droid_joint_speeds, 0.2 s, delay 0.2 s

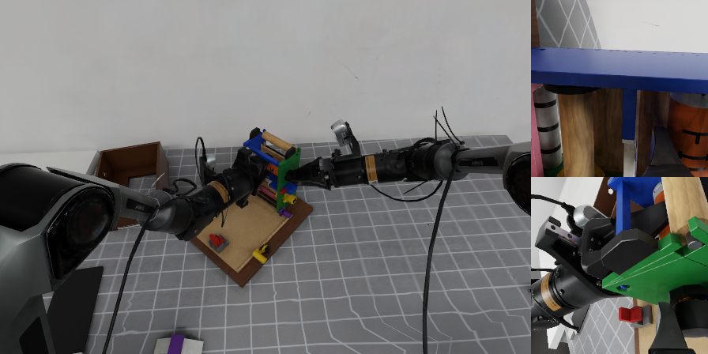R joints 12 125 -74 -88 -62 108, 413 -18 135, 14 93 -33, 40 -36 -84, 32. L joints -21 122 -52 25 -53 -104, 455 51 132, 73 -65 -19, 14 -13 98, 27. Camera 11 38 597, 66 2 -75, 0 -100 -3

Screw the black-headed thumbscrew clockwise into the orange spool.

[0.16, -0.24, 0.18, 0.07, 0.53, -0.49, 0.68, 0.00, 0.01, -0.02, 0.01, 0.00, -0.05, 1.00]
